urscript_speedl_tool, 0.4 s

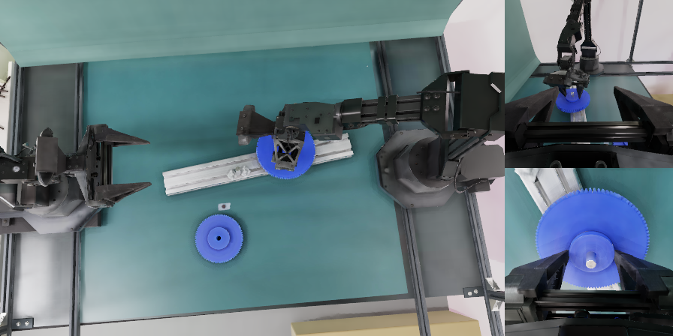R 77 922 250, 0 100 0, 15 0 99, 60. L -211 683 157, 100 2 8, 8 1 -100, 73. Camera 989, -1 98 21, 100 1 0

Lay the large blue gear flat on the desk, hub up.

speedl(in_tool([0.014, -0.001, -0.097, 0.01, 0.07, 0.01]), a=5) # right
rq_move(189) # right
speedl(in_tool([0.000, 0.000, 0.000, 0.00, 0.00, 0.00]), a=5) # left
rq_move(2) # left
